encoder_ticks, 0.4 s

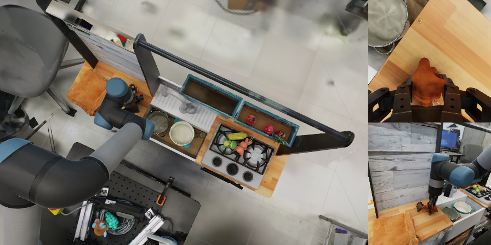R joints -176 -35 93 -148 -90 144, 644 184 145, 0 0 -100, -65 76 0, 34. Camera 532 -157 1312, 13 7 -99, 47 -88 0
51,1651,3104,368,1024,3689,34

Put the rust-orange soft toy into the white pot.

51,1648,3102,374,1024,3689,0
